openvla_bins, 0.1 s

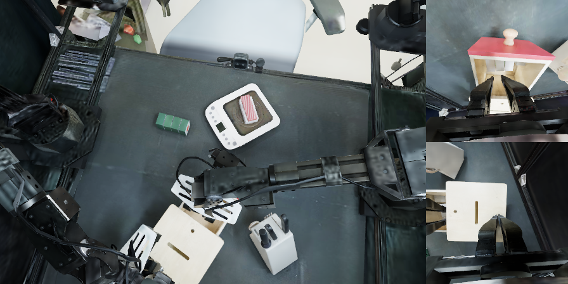R -118 277 567, 42 49 76, -51 82 -25, 0. L -32 168 650, -12 41 90, 89 45 -8, 15. Camera 745, 0 -30 -96

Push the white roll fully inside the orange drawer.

128 128 128 128 128 128 0 128 128 128 128 128 128 61
